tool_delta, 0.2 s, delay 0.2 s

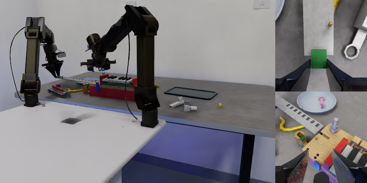R -208 219 1261, -20 58 79, 97 0 25, 37. L -510 294 1513, 22 97 -9, -43 1 -90, 24. Camera 371, 0 26 97, 100 1 0

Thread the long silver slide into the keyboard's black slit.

R500500500500500500501 L508499502501504499476
